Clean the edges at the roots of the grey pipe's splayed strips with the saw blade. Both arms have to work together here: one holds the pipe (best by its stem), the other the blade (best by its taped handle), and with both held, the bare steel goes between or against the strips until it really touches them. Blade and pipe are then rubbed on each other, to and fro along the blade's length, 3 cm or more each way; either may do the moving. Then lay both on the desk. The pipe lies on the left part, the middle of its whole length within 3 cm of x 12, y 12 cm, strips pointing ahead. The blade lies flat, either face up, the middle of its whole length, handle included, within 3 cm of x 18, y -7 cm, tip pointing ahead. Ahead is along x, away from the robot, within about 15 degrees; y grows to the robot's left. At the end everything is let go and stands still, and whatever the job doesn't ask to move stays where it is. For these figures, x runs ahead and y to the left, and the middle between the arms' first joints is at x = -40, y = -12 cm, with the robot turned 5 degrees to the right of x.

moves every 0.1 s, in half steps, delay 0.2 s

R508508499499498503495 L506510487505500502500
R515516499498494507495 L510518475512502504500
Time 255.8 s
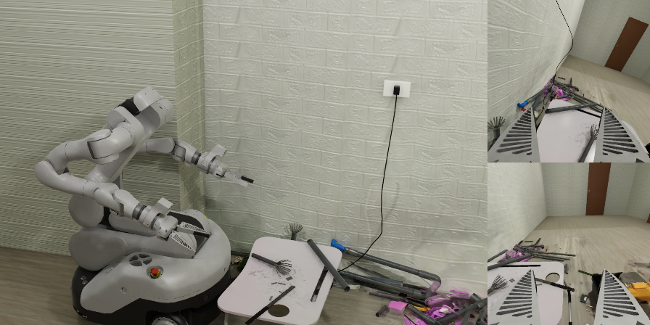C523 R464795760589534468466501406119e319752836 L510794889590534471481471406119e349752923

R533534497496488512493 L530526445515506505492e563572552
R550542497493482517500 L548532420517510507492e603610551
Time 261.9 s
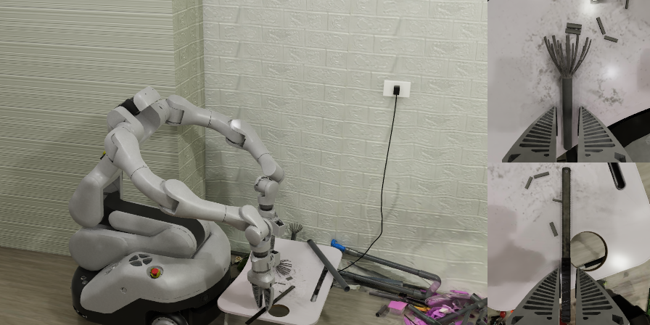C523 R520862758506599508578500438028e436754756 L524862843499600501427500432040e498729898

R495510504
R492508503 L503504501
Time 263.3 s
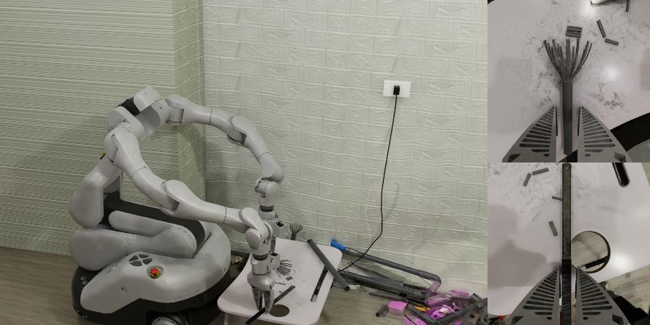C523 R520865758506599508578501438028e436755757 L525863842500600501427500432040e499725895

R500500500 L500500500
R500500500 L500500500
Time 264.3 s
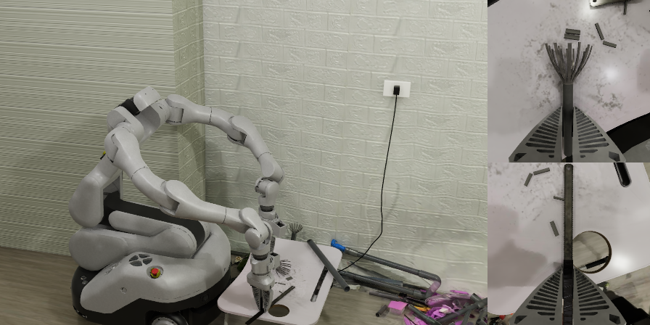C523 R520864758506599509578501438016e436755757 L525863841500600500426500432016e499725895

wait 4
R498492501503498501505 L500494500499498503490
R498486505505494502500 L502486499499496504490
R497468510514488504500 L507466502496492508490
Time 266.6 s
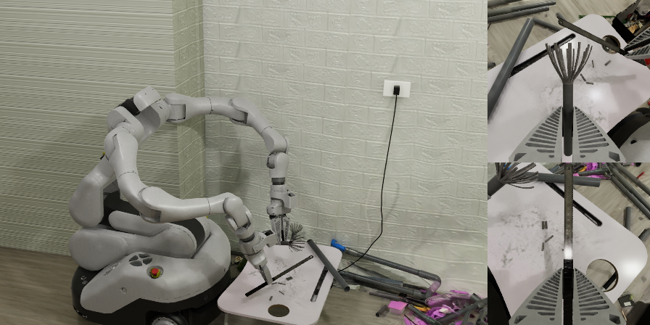C523 R526846781531593522546506411016e425756748 L541837833506595469416488447016e499710916

R532474586481498511500 L529522492509508490490
R533474546487498505500 L521514495508506493490
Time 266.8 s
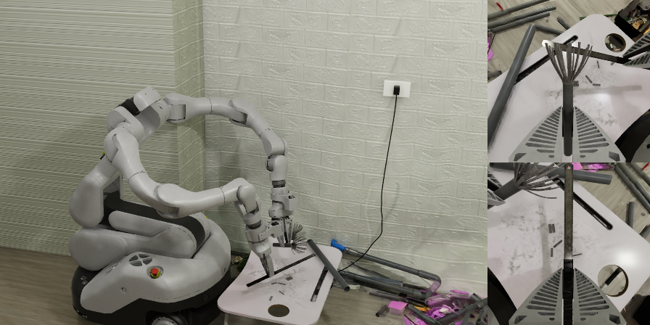C523 R527845792524596513545501410016e437755759 L545840833511595470413494451016e499711915

R524478527492498501500 L510510499506504498490
R508492512 L503506503
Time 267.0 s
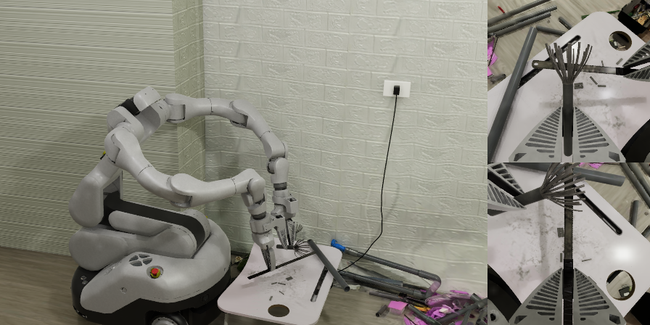C523 R530843799520598507545497411016e445751767 L548842832513595472412498453016e500711912

R503498503e507488502
Re503490497
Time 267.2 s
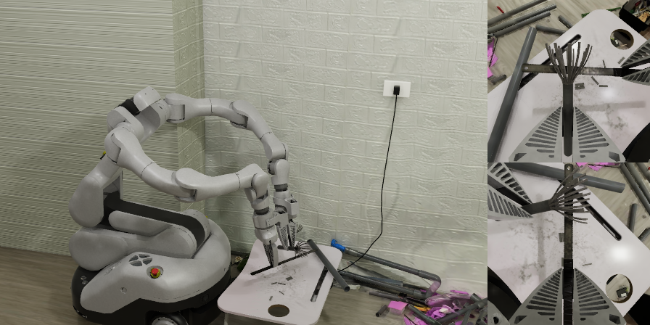C523 R532841801519598505546495411016e448748770 L549842831513595473412499453016e500712910

R508496497
R506498498
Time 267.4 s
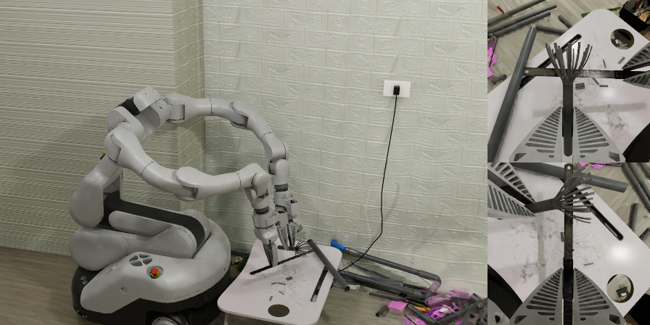C523 R531842802519598505546495411016e449747770 L549842831513595473412499453016e500712909

R504502499
hold
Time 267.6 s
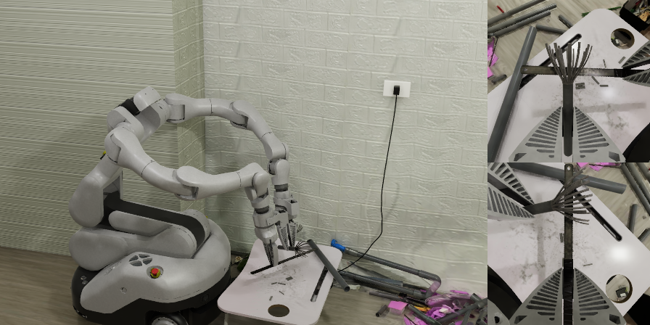C523 R531841802519598504546495411016e449747770 L549842832513595473412499453016e500712909

hold
hold
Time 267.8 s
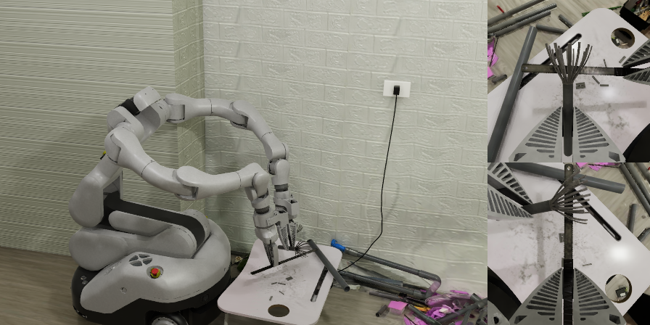C523 R532841801519598504546495411016e449747770 L549843832513595473411500453016e500712909

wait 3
L499506498
L500510500
L502512499
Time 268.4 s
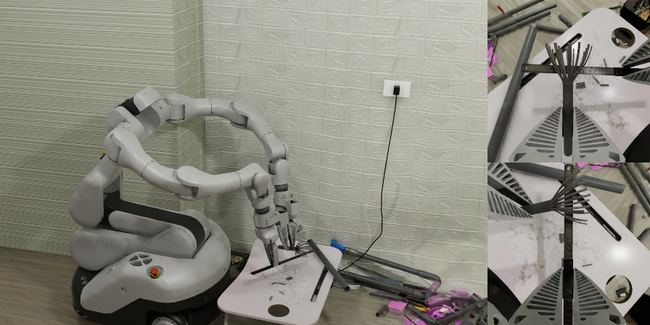C523 R532841802519598504546495411016e449747770 L549843832513596474411500454016e500712909

L505510496
L511508500
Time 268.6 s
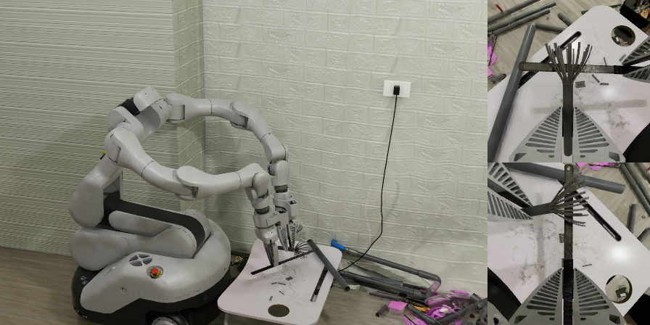C523 R532841802519598504546495411016e449747770 L548844832513596474411500454016e500712909

L514506504
L526504508
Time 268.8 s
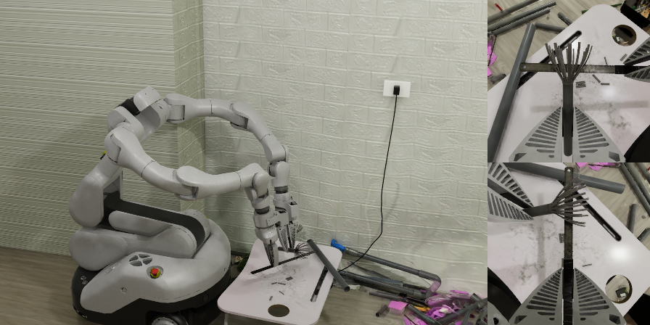C523 R532841802519598504546495411016e449747770 L549845832513596474411500454016e500713908

L534504512
L541502515
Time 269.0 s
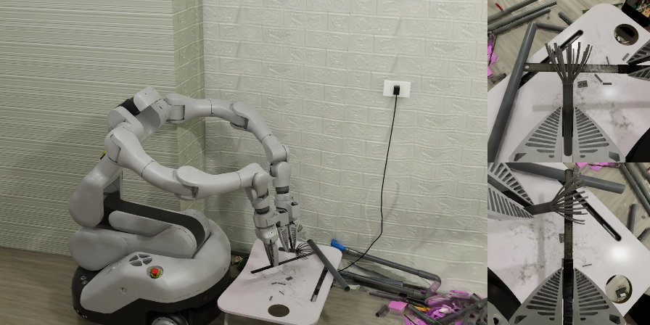C523 R532841802519598504546495411016e449747770 L550846833513596474411499454016e500713908

L546498518
L546496516
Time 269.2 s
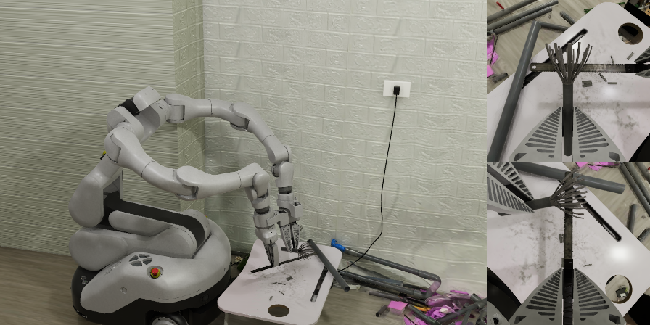C523 R532841802519598504546495411016e449747770 L553846835513596474411499454016e500713907

L543496513
L532496508
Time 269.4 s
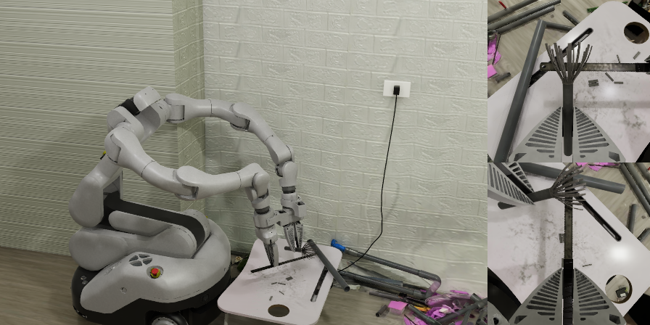C523 R532841802519598504546495411016e449747770 L557847837513596474411499454016e500713905

L522496503
L507498495
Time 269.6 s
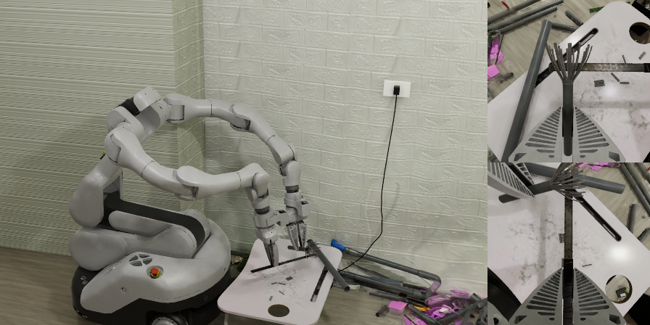C523 R532841802519598504546495411016e449747770 L561847839513596474411499454016e500714904

L499502492
L484504484
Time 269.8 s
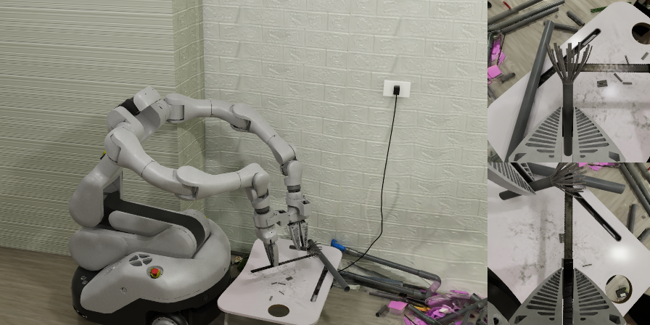C523 R532841802519598504546495411016e449747770 L562847839513596474411499454016e500714903

L471504478e501510521
L462502477e500512523
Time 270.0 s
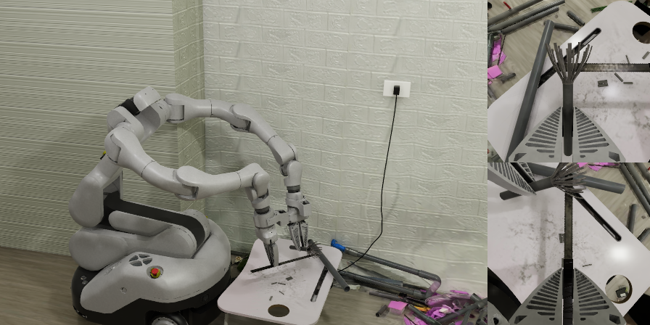C523 R532841802519598504546495411016e449747770 L561847839513596474411500454016e500714904

L459510485
L460506482
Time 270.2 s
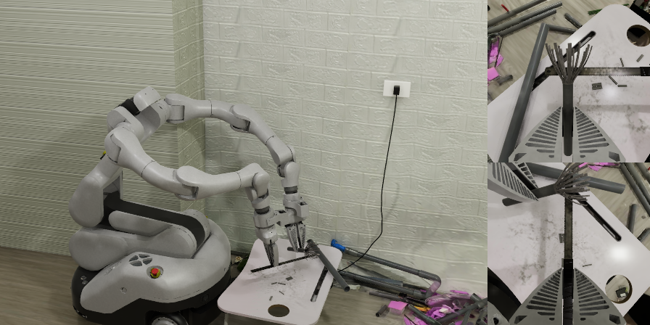C523 R532841802519598504546495411016e449747770 L558847836514595474411500454016e500715905

L464502483
L474500486
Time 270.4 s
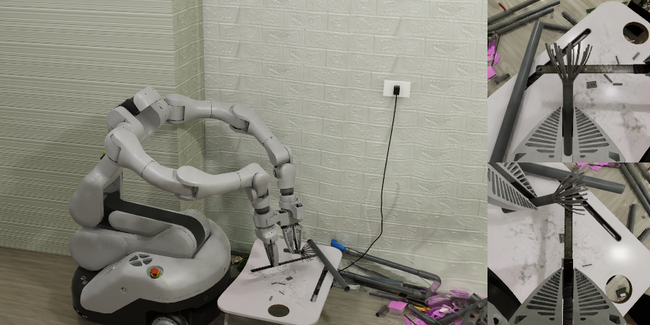C523 R532841802519598504546495411016e449747770 L554848834514596474411500454016e500716907

L481500490
L497502497
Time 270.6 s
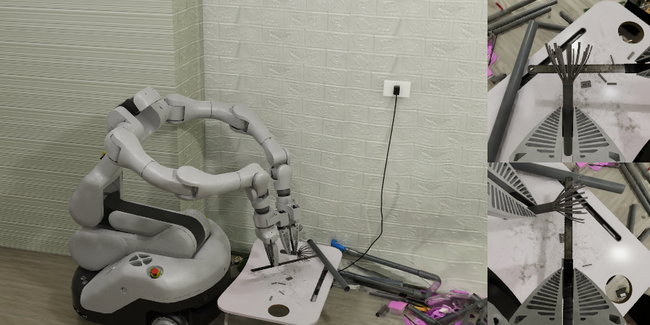C523 R532841802519598504546495411016e449747770 L551849833514596474411500454016e500716908

L510504503
L525506510
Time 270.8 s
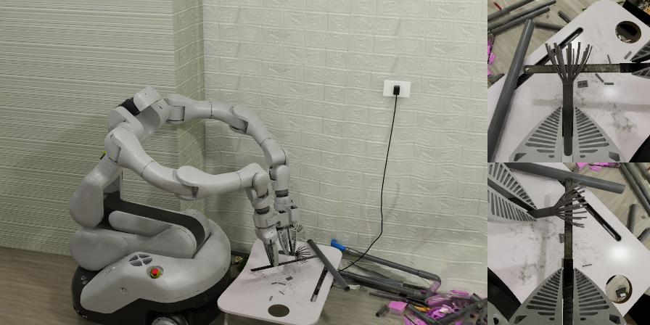C523 R532841802519598504546495411016e449747770 L549849832513596474411500454016e500716908

L534508512
L541506515
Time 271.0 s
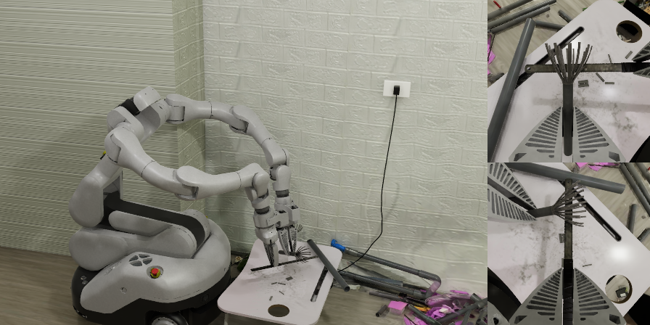C523 R532841802519598504546495411016e449747770 L550849833513596474411500454016e500717907

L544504516
L543502515
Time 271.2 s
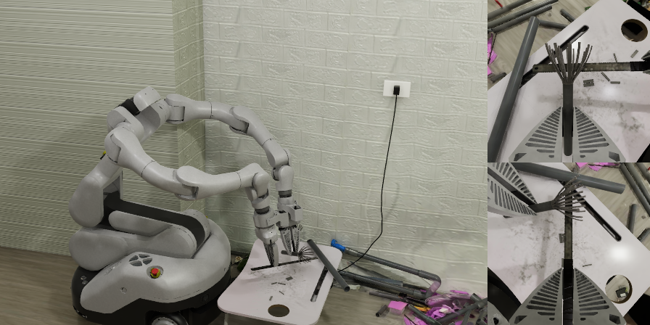C523 R532841802519598504546495411016e449747770 L554850835513596474411499454016e500717906

L542502511
L532500508
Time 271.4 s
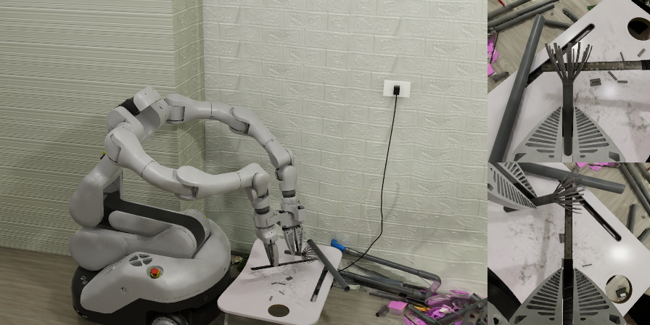C523 R532841802519598504546495411016e449747770 L557851837513596474411499454016e500717905

L522498503
L508500497
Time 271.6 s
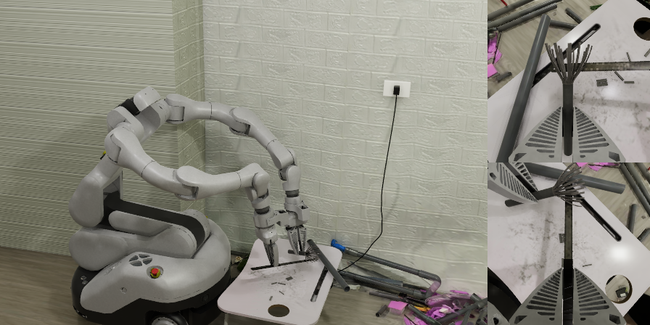C523 R532841802519598504546495411016e449747770 L561852838513596474411499454016e500718903

L497502492
L482502485
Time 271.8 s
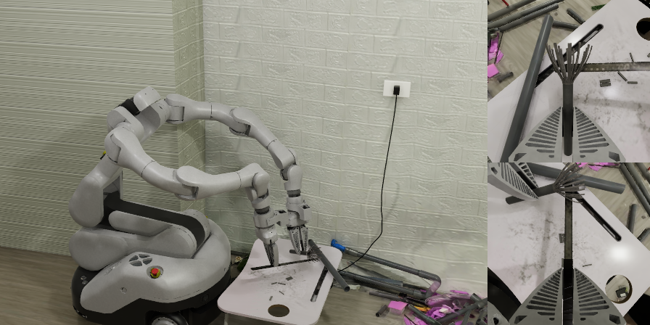C523 R532841802519598504546495411016e449747770 L562852839513596474411499454016e500718902

L469500479e500508523
L463500479e499510528
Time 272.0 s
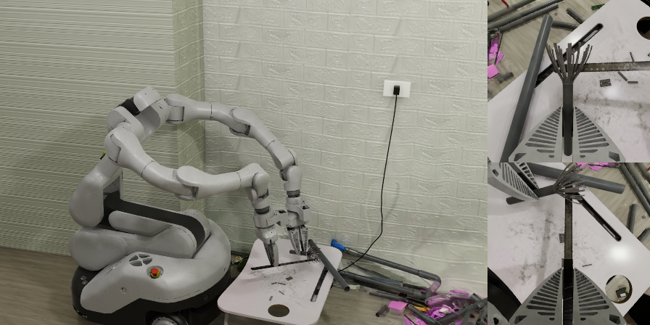C523 R532841802519598504546495411016e449747770 L561852838513596474411500454016e500718902

L459504485
L458502483
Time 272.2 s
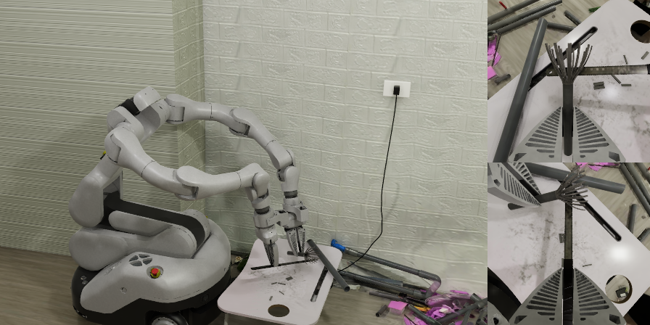C523 R532841802519598504546495411016e449747770 L558852835514595474411500454016e500719904

L462498483
L475498488
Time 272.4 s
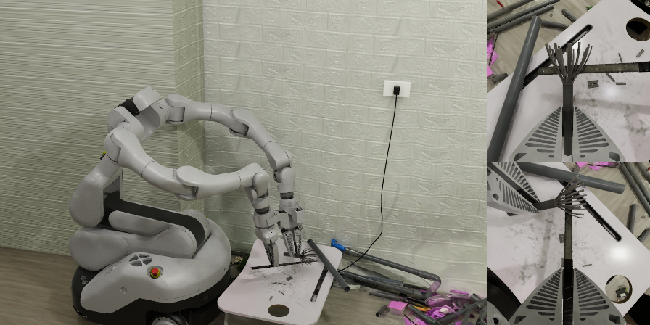C523 R532841802519598504546495411016e449747770 L554852834514596474411500454016e500720906

L484498491
L492498494
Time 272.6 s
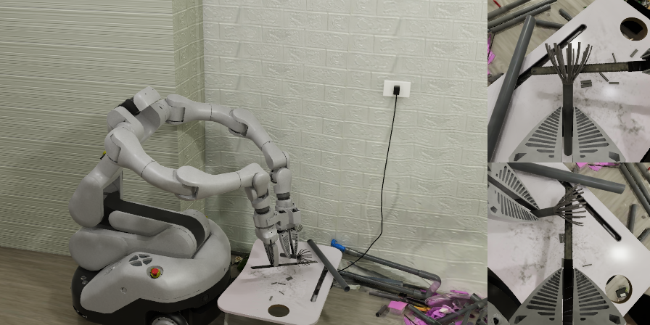C523 R532841802519598504546495411016e449747770 L551852832514596474411500454016e500720907

hold
hold
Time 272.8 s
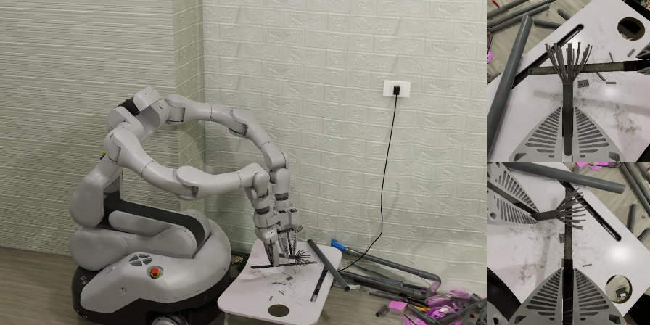C523 R532841802519598504546495411016e449747770 L549852832513596474411500454016e500720908

hold
hold
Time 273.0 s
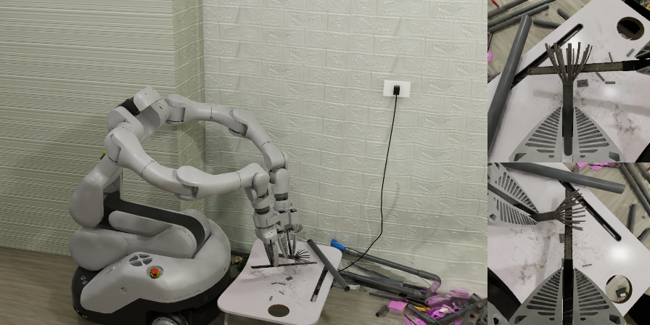C523 R532841802519598504546495411016e449747770 L549852832513596474411500454016e500720908

hold
hold
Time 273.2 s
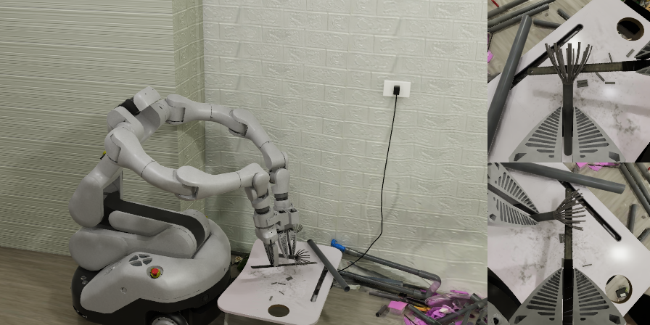C523 R532841802519598504546495411016e449747770 L549852832513596474411500454016e500720908

hold
R499506503503502497500 L500490511500494500490
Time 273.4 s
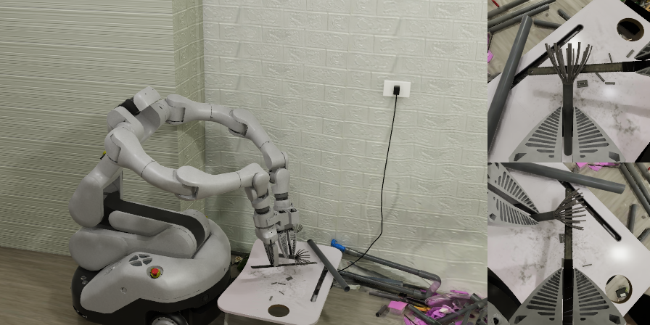C523 R532841802519598504546495411016e449747770 L549852831513596474411500454016e500720908

R498512507506502492500 L495480523499490503490
R491526529512510487500 L490472556503478508490
R487534547516518486500e448548461 L488466581506468511490
